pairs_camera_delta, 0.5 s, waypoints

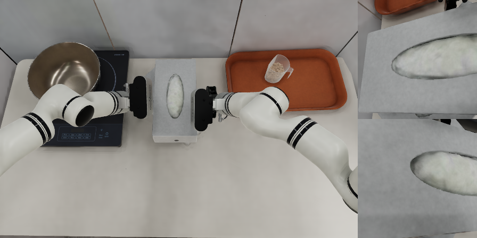R 76 -53 840, -28 -9 95, -1 -99 -10, 0. L -97 -57 843, 34 -10 93, 0 99 11, 0. Camera 858, -3 -37 -93

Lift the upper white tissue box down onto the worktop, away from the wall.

R: position x=-6 y=-4 z=+0 rotation rx=+0.2 ry=-0.2 rz=+0.1 | L: position x=+4 y=+0 z=+0 rotation rx=+0.0 ry=-0.7 rz=-0.3
